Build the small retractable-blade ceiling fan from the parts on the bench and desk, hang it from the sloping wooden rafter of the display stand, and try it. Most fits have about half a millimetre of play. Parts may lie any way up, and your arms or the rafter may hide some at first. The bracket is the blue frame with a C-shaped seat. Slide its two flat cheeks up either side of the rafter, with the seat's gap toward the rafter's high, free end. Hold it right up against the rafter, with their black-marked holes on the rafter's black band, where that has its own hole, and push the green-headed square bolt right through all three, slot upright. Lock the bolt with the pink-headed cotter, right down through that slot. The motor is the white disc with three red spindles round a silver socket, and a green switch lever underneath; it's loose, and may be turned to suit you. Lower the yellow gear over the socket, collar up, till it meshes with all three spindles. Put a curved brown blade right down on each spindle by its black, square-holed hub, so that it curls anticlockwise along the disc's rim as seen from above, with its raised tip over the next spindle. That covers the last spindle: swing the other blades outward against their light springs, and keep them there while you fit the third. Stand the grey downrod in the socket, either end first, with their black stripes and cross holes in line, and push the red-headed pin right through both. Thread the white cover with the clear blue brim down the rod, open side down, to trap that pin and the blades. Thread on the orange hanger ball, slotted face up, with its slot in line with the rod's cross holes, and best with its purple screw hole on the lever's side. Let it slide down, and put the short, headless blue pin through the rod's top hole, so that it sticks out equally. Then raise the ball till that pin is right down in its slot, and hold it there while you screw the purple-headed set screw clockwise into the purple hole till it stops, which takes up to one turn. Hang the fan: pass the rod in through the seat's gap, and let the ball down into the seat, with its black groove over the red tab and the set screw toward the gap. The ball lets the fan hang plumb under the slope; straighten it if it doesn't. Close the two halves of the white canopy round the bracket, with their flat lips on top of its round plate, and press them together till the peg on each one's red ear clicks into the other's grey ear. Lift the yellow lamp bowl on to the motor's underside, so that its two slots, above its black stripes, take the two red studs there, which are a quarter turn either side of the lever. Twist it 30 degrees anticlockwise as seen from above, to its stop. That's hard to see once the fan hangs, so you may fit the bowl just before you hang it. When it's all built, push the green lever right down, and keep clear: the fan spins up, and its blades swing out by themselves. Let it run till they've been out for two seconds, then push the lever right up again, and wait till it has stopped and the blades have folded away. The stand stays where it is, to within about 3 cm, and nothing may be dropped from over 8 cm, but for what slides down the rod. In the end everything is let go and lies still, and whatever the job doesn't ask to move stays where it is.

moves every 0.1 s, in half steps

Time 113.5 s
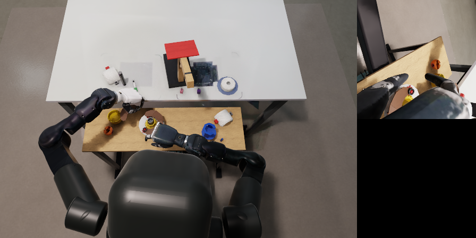C568 R468747324434575501429437532025e573736299 L453757368519597483572498570020e387708313

R492486494527482479500
R490490499527482479500
R490492501529482478500
R488496505529482478500
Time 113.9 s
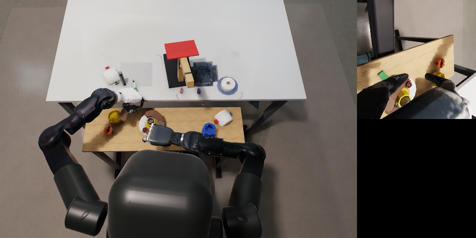C568 R467747324446584509417445514025e571729307 L453757368519597483571498570020e387708313

R488498507527482477500
R489504513527482477505
R487506517529480478505e474466533
R487512521527480479500e470468532
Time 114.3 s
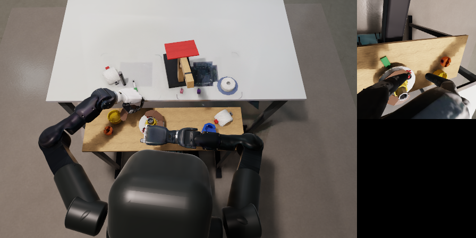C568 R466749327458589519409458494026e568722313 L453757368519597483571498570020e387708313

R485518523527482479500
R486524529527482479500
R486526531527482477500
R484530537527482479500e458448536
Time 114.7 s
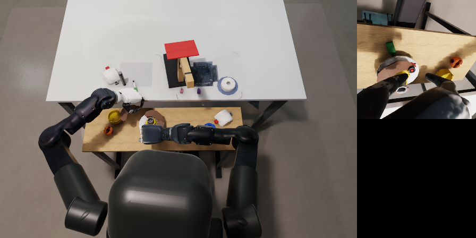C568 R465756332470590530405476478026e562717319 L453757368519597483571498570020e387708313

R482534541527480479500e452444537
R485538549527482479500
R482534545521486483500
R484532531515488487500
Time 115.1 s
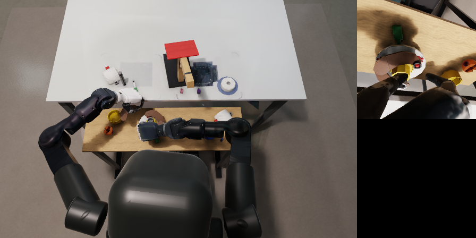C568 R463764341478588542406493466026e554710323 L453757368519597483571498570020e387708313

R487520517510492493500e467466518
R489516511504494496500e471466516
R489512519506496498500
R489510519506498500500
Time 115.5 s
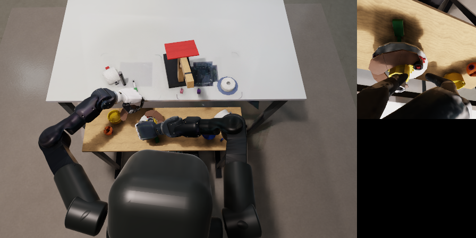C568 R462768344480587545407497463026e549706325 L453757368519597483571498570020e387708313

R492516508
R492514506502498500500e480484507
R494514504e478482507
R492508508504496498500
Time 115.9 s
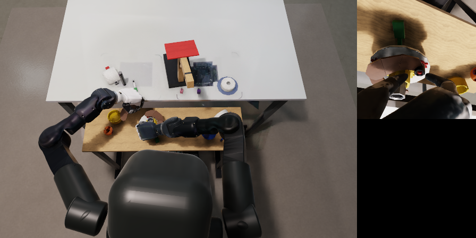C568 R461772346481587546407499463026e546706326 L453757368519597483571498570020e387708313

R489504511
R492506504
R496504500
R498502498
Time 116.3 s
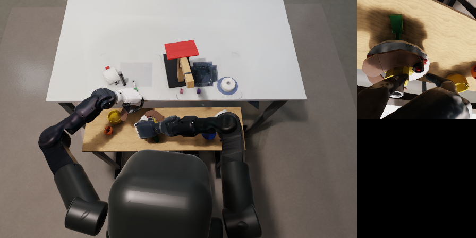C568 R460772347480586547407499463026e545705326 L453757368519597483571498570020e387708313

R498502496
R498502496
R498502496
hold
Re496492502
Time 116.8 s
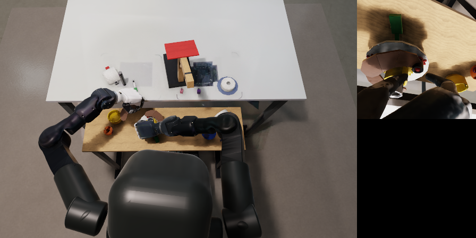C568 R460773347480586546408499462026e544705326 L453757368519597483571498570020e387708313

Re496492502
R498496502
R494502506
R494514508
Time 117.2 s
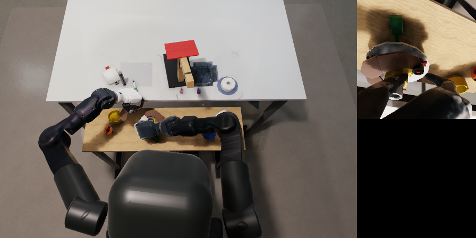C568 R460773348480586546408499462026e544705326 L453757368519597483571498570020e387708313

R494518506
R496518502
R498520500e482498501
R498520502e482496501
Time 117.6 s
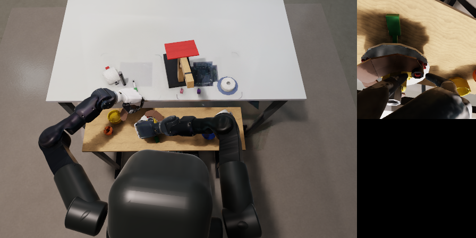C568 R459777348480587546408499462026e541706326 L453757368519597483571498570020e387708313

R496514504
R494510506
R498512500
R500508498
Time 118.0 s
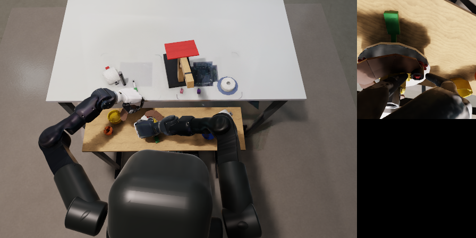C568 R459778350480586547408499462026e539706326 L453757368519597483571498570020e387708313

R502506496
R502506496
R502506498
R502506498
R502504498
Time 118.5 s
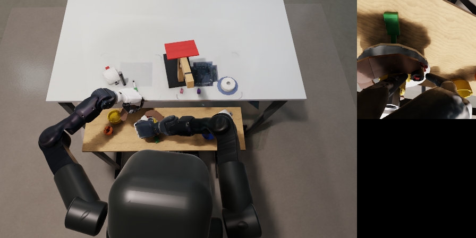C568 R459778350480586547408499462026e539706326 L453757368519597483571498570020e387708313

hold
hold
hold
R500502498
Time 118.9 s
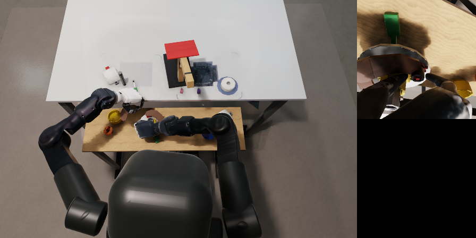C568 R459778350480586547408499462026e539707326 L453757368519597483571498570020e387708313

R500504498
hold
hold
hold
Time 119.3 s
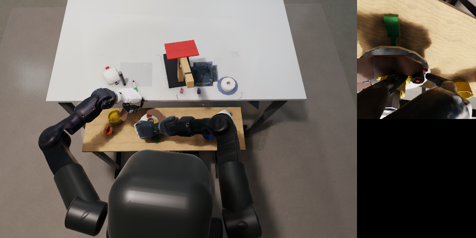C568 R459779349480586546408499462026e539707325 L453757368519597483571498570020e387708313

hold
hold
R500498500500500498470
R500498500500500498470
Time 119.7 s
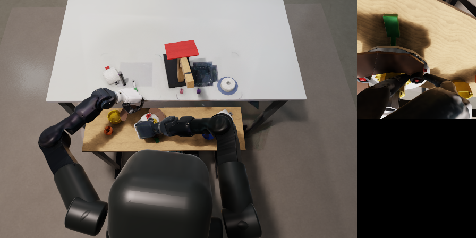C568 R459779349480586546408499462020e539707325 L453757368519597483571498570020e387708313

R500498500500500500485
R500500500500500500485
R500500500500500498485
hold
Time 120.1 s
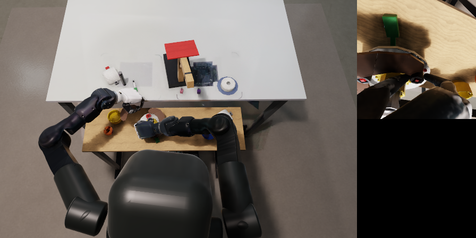C568 R459779349480586546408499462020e539707325 L453757368519597483571498570020e387708313

hold
hold
hold
R502500502500508500490
R502498502500518502490
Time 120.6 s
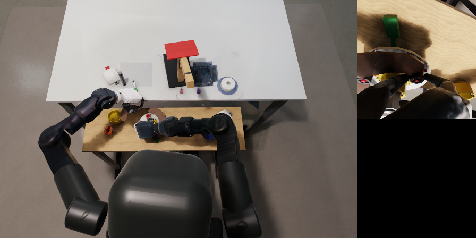C568 R459779349483587547406500465020e539707325 L453757368519597483571498570020e387708313

R500500500500522502490
R498502494498520502490
R496504492498520502490
R498504494498520502490
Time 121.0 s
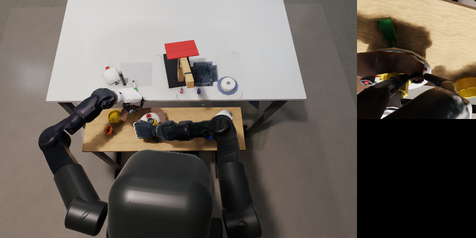C568 R459779349489586549402500479020e539709325 L453757368519597483571498570020e387708313

R500504496498520500490
R500504498500522500490
R500504498500522500490
R500504496498522502490
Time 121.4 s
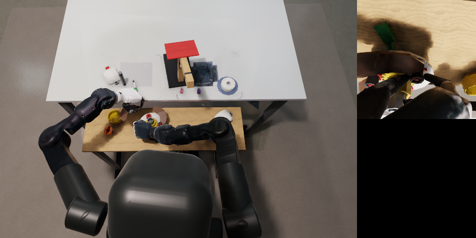C568 R459779349497586551400500493020e539712324 L453757368519597483571498570020e387708313

R502504498498522502490e505538484
R502504498498522502490e505546480
R502508494498522502490
R504510492498522500490
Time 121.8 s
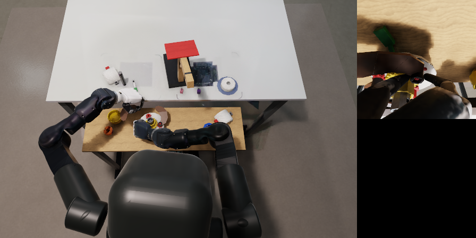C568 R459779349504586550400500508020e539718321 L453757368519597483571498570020e387708313

R500506496498522500490
R500504498498520500490e495546472
R500504498500522500490e496554468
R502512494496524502490
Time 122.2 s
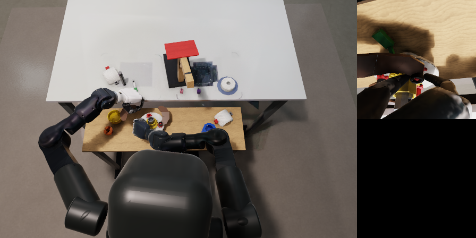C568 R459778350511586550402501522020e537724317 L453757368519597483571498570020e387708313

R502510492496522502490
R500506496498522502490e484540471
R500504498500514500490e491534474
R500512492496506500490
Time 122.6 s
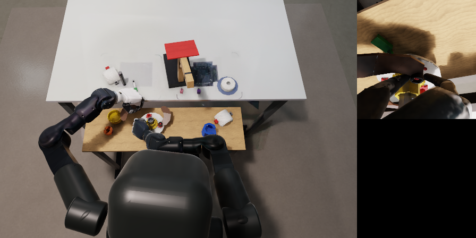C568 R459778350516586548405500532020e534729314 L453757368519597483571498570020e387708313

R502508494
R504504498
R502504498
R502504498
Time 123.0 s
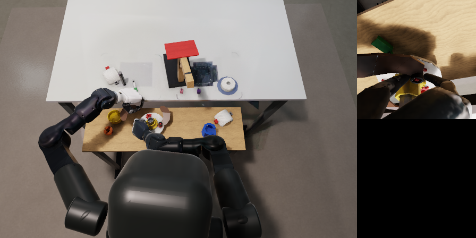C568 R459779349517586548406500533020e534729313 L453757368519597483571498570020e387708313

hold
hold
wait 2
L480478501500506498490
L460454500498514498490
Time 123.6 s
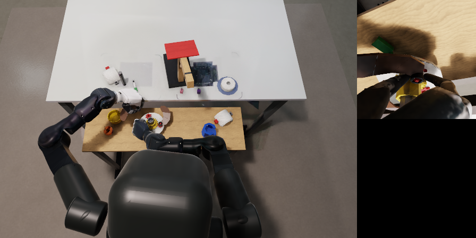C568 R459779349517586547406500533020e534729313 L452756367519596481575499566020e387707314

L482484507500510500490
L519520515
L552548503500504500490
L544538494
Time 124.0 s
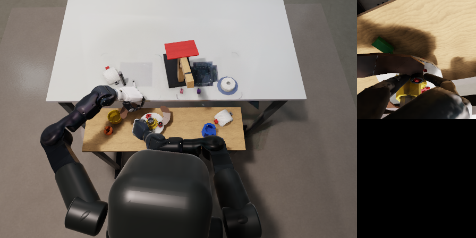C568 R459779349517586547406500533020e534730313 L455757369517597482577498564020e390707315

L534536494
L526536501
L526538501500500500490
L526536497e519508509
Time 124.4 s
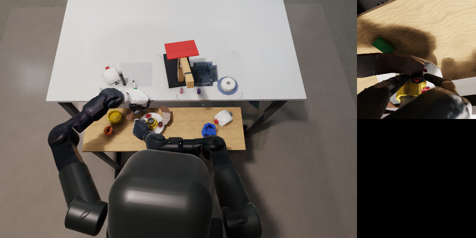C568 R459779349517586547406500533020e534730313 L460763369517597482577498563020e394711317

L522530497e514504507
L514522497
L510506503
L504508504
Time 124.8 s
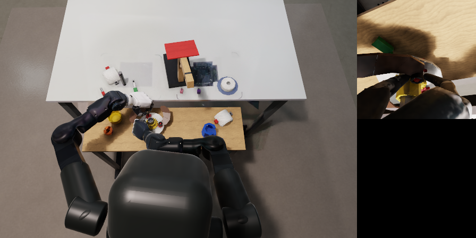C568 R459779349517586547406500533020e534730313 L462767369517597481577499563020e396712317

L500512502502502500490
L500516500
L502518498
L500518496
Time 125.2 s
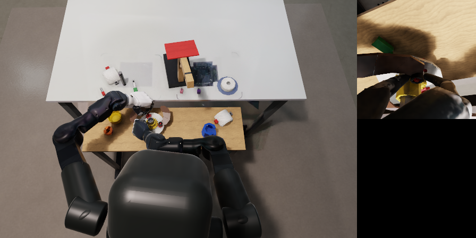C568 R459779349517586547406500533020e534730313 L462769370517597483578498563020e397712318

L500514494e500494502
L500510496e500492504
L496504500
L498494506
